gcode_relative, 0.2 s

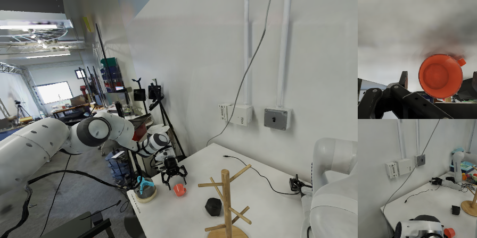R 579 151 32, -21 -76 -62, 96 -26 -1, 86. Camera 317 -420 641, 48 81 -32, 82 -55 -15

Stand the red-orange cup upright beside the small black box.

G91 G1 X0.1 Y-0.1 Z0.4 A0.0 B0.0 C0.0 S82.6
